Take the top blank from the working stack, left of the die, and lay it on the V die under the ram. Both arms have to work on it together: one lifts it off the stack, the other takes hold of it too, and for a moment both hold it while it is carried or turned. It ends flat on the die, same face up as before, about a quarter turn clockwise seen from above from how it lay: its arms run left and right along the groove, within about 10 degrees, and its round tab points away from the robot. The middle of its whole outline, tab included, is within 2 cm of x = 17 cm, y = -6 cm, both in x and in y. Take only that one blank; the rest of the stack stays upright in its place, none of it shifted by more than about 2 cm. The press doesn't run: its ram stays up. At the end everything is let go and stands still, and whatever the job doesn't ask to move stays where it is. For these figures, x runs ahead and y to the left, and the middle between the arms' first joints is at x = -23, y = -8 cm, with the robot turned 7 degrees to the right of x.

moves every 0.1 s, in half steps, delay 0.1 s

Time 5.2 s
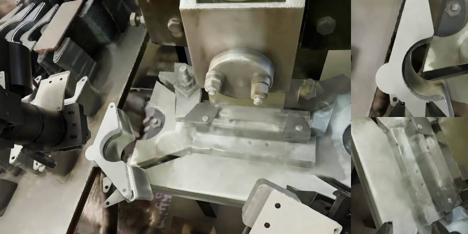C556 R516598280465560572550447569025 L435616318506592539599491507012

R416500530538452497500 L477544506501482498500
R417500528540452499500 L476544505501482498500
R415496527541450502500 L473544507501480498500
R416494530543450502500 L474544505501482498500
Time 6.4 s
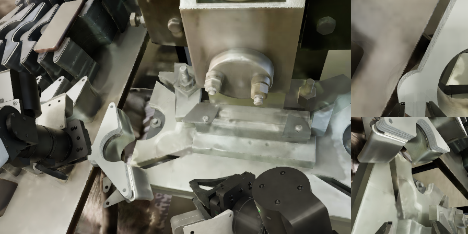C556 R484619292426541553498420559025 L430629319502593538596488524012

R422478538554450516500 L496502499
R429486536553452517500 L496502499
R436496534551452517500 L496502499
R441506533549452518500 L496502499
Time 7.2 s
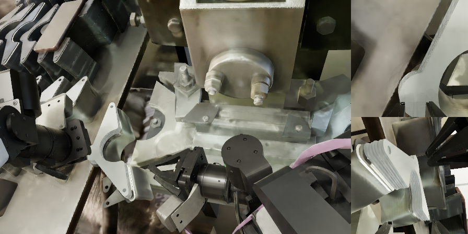C556 R464628306405515528492403522025 L429629319502593538596488524012

R483504501522476511500
R488508499518480509500
R489510501515482506500
R490516505513482506500
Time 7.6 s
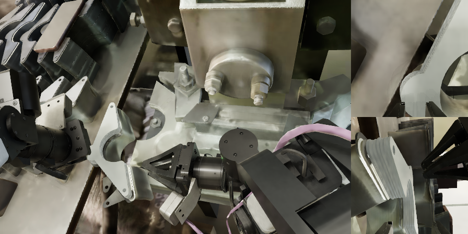C556 R461629308402507518495401510025 L429629319501593538596488525012

R494518507509486505500
R497518503509486505500
R497520503507488504500
R495520503507488504500
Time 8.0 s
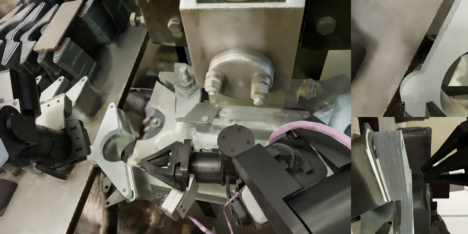C556 R460631310401503512498400504025 L429629319501593538596488525012

R497518503506490502500
R500514500502492501500
R502512499
R503512497
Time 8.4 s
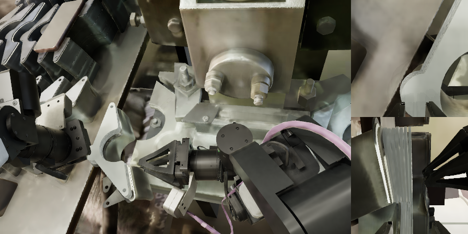C556 R459632310400501508499400500025 L429629319501593538596488525012

R502514499
R502514499
R502514499
R502514499
R502514499
R502514499
R502512499
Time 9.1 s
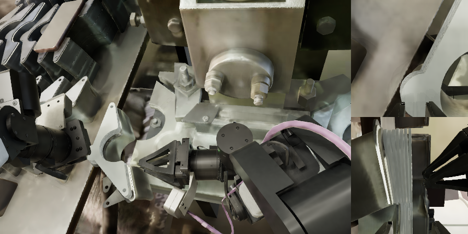C556 R459632310400501507499400501025 L429629318501593538596488525012

R502508501
hold
hold
hold
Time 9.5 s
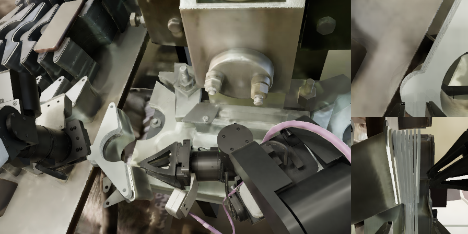C556 R459634310400501507499400501025 L429629318501593538596488525012

hold
L498506501
L494510505
L496508505
L499510504
L501510504
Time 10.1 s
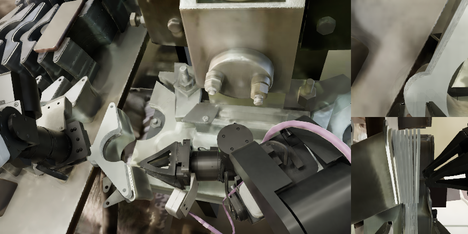C556 R459634310400501507499400501025 L428631319501593537596488526012

L499510502
L501510502
L502510501
L502508501
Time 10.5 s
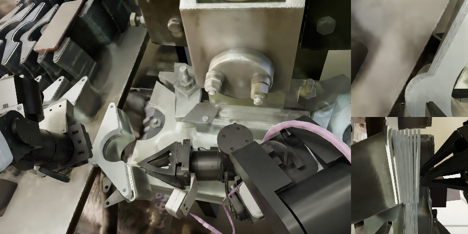C556 R459634310400501507499400501025 L428633318501593537596488526012

L502508499
L500500500500500500500
L500500500
hold
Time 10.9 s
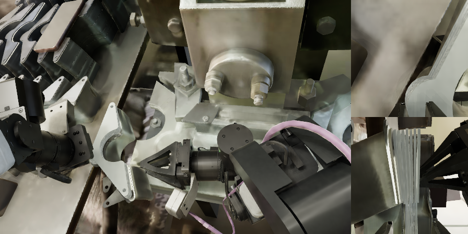C556 R459634310400501507499400501025 L428634319501592538596488526012

hold
R498498499 L504504499
R496498501 L506506500
R487498501 L516506501
R479498502 L525506499
R481500501 L523506498
R480502498 L524506497
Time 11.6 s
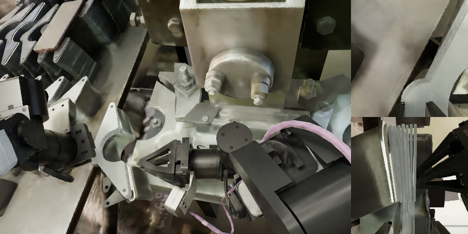C556 R458633311400501506499400500025 L429634320500592539596489526012

R478506498 L523506494
R475506499 L524506495
R477506500 L523506494
R479506500 L521506492
